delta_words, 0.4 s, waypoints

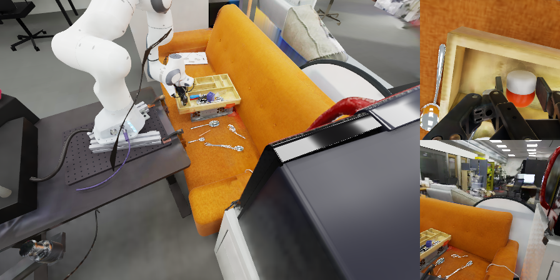R -185 894 967, 0 100 0, -47 0 88, 42. Camera 1038, 0 81 58, 100 0 0

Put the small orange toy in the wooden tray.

R right 11 up 71 near 1 tipaway 0 open 1
